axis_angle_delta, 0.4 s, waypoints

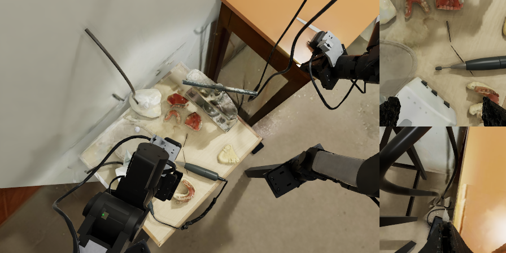R 259 -428 135, 56 29 -77, 45 -89 -1, 6. L 197 52 161, 24 -33 -91, -81 -59 -1, 73. Camera 145 2 775, 17 -9 -98, -46 -89 0

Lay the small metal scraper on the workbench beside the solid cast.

right position: -5.1 2.1 4.9; rotation: 0.23 -0.42 0.88 5.9; gripper: 0.2
left position: 0.0 0.0 0.0; gripper: 7.4
